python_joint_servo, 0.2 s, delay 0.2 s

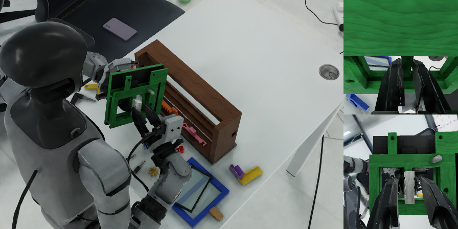R joints 4 -18 -4 -30 47 33 61, 190 -30 207, 26 93 24, 89 -13 -43, 28. L joints -42 68 -56 -17 -78 6 -51, 186 1 186, -15 -99 0, -89 14 44, 13. Camera -168 -475 1054, 40 38 -84, 69 -72 0
right.servo_j([0.071, -0.306, -0.073, -0.529, 0.826, 0.581, 1.069])
right.gripper.move(0.028)
left.servo_j([-0.736, 1.189, -0.972, -0.291, -1.362, 0.102, -0.889])
left.gripper.move(0.013)

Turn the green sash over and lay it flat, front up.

right.servo_j([0.049, -0.288, -0.043, -0.544, 0.812, 0.598, 1.026])
left.gripper.move(0.000)
